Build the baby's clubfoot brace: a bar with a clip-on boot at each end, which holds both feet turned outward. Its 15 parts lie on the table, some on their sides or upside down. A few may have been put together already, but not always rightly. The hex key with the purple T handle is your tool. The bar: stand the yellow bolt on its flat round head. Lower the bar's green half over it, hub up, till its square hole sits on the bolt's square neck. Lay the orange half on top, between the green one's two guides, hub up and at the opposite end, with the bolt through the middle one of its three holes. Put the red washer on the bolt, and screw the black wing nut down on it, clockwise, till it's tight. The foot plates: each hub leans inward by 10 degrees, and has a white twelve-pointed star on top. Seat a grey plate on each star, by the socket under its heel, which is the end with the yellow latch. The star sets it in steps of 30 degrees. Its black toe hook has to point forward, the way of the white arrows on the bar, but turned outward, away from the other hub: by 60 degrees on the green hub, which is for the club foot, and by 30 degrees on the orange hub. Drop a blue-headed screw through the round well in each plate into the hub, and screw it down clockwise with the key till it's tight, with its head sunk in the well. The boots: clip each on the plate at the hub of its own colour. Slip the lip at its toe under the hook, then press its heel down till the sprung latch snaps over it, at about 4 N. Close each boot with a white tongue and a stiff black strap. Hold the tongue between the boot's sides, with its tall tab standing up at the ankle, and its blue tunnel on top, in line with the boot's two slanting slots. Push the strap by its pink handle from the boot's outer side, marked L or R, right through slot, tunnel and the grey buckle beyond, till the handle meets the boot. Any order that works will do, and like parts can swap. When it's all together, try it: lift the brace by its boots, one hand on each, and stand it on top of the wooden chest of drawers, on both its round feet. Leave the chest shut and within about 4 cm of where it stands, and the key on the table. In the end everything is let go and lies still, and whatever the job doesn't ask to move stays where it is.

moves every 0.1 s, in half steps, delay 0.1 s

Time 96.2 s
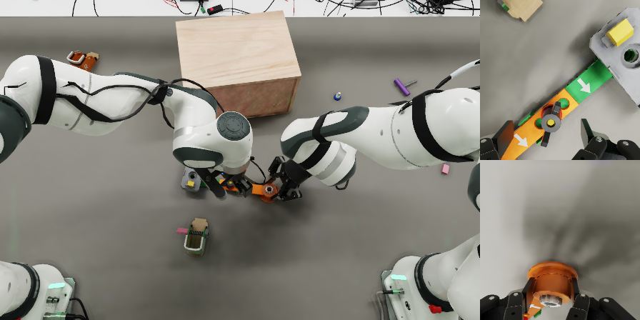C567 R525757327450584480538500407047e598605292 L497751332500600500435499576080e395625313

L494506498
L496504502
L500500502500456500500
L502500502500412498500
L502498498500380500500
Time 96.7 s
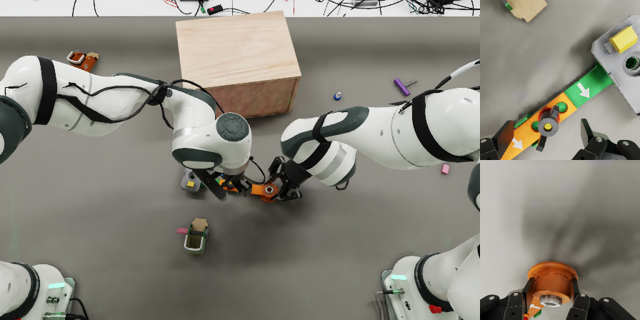C567 R525757327450584479538500407047e598605292 L496752333499600501422499562080e396624312

L500496492498366500500
L500492490496360500500
L500492490496358498500
L498492492496358498500
L496496490494356498500
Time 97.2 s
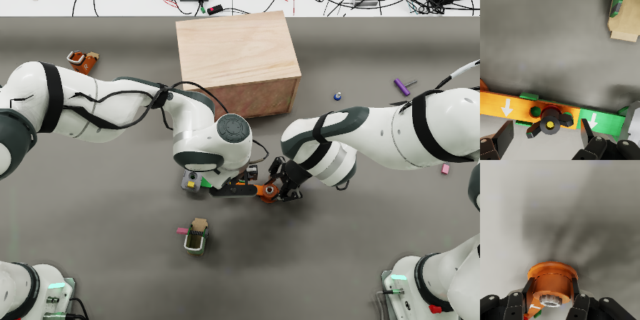C567 R526757327451584479538500407047e599605292 L497752333499600502403500475080e400621307

L496498490494356498500
L496500488494356498500
L498502488494358498500
L498502486494358500500
R498498504 L498504486494356500500
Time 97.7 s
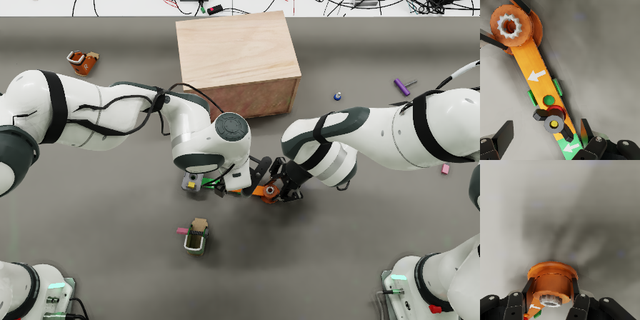C567 R526757326451584479538499407047e599605292 L496751334500600502465502406080e404617300

R498498504 L499504484494356498500
R498498504 L499506484494356498500
R498498504 L497506484492358498500
R498498504 L495508484492358498500
R498498504 L495508484492358498500
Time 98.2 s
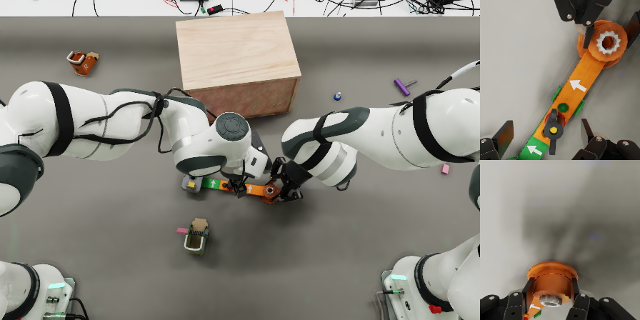C567 R526757326451584479538499407047e599605292 L497750334501600502557502418080e407615294

L495510484494358498500
R498498504 L497512482494358500500
L497512482492358500500
L497512482492358498500
L497514484492358498500
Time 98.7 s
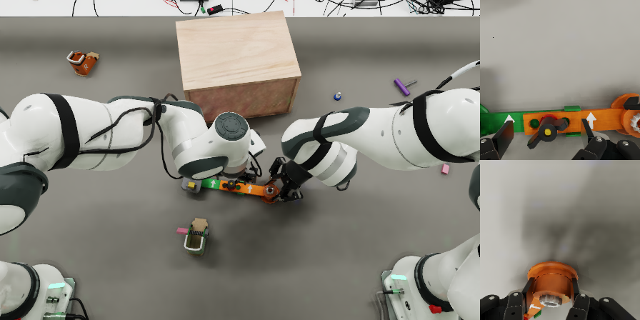C567 R526757326451584479538499407047e599605292 L497750334501600503600499500080e410614289

L495516484494358500500
L495516482494358500500
L495516480494358500500
L497516480492402500500
L495518482492446500500
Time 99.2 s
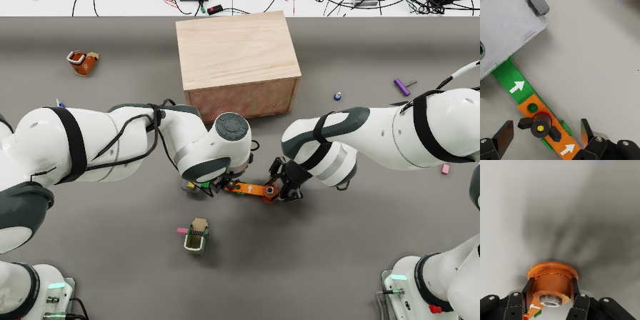C567 R526756327450584479538500407047e599605292 L497749334501600504561497579080e413613284

L495518484492478500500
L492518486492490502500
L493518484492496502500
L495518482492498502500
L495518484494500502500
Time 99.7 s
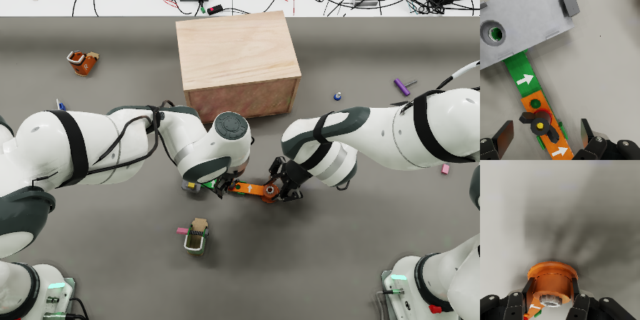C567 R526756327450584480538500407047e599605292 L496750333501600502552498585080e414613283

L498514488
L500510492
L502508498
L502506500
L502506502
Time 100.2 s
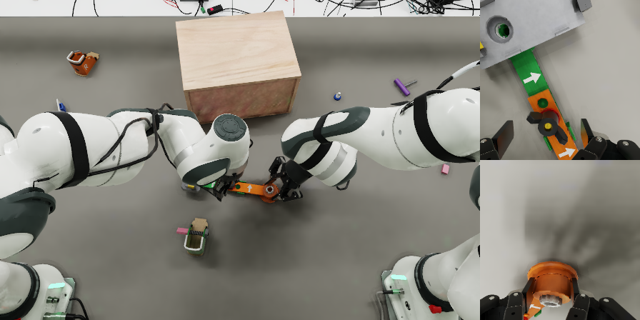C567 R526756327450584480538500407047e599605292 L496751332501600500553499585080e414613283

L504506502
L504504502
L504502504
L506500504
L506498504
